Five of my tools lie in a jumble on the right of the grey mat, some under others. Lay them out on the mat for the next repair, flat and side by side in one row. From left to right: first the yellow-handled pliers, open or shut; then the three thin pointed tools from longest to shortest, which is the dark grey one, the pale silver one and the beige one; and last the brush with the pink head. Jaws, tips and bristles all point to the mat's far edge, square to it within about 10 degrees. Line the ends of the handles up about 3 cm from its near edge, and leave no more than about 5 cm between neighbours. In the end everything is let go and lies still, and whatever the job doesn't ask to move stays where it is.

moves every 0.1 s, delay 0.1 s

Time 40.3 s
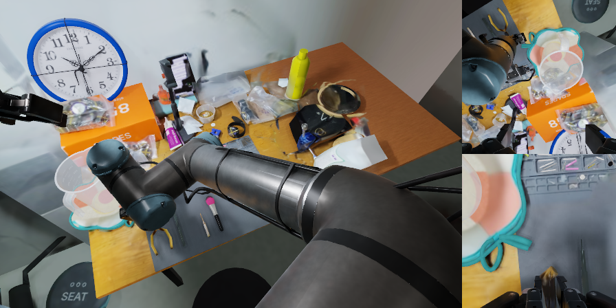C555 R443684320504600500595496531021 L415588330502588547400499506088

R500516499
R500512499
R501509499500500500514
R501507499500500500512
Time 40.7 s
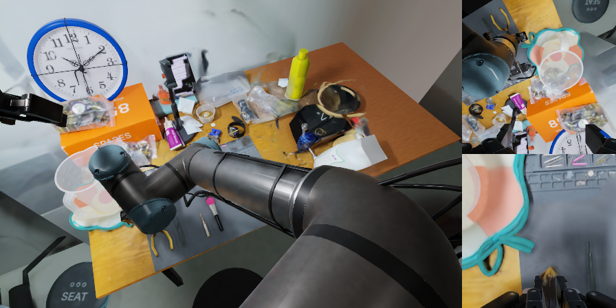C555 R442687320504600500595496531021 L415588330502588547400499506088

R501505499500500500512
R501504499500500500512
R501503499500500499512
R501503499
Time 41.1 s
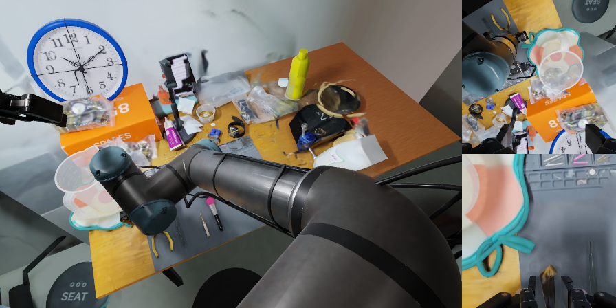C555 R442688320504600500595496531032 L415588330502588547400499506088

R501502500
R501502500
hold
hold
